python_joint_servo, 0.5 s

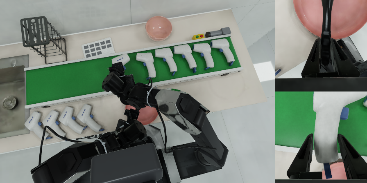R joints 49 125 -94 15 -35 29, 409 -14 132, 68 6 -73, 8 -100 -1, 38. L joints -69 116 -58 0 25 -26, 205 -19 74, 43 -27 -86, -55 -83 -1, 14. Camera 148 -30 855, 24 -6 -97, -22 -97 0
right.servo_j([0.851, 2.176, -1.639, 0.268, -0.609, 0.513])
right.gripper.move(0.038)
left.servo_j([-1.209, 2.029, -1.011, 0.008, 0.438, -0.462])
left.gripper.move(0.014)

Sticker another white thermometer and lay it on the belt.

right.servo_j([0.800, 2.453, -1.960, 0.399, -0.715, 0.733])
right.gripper.move(0.000)
left.servo_j([-1.180, 2.245, -1.239, 0.036, 0.434, -0.428])
left.gripper.move(0.000)
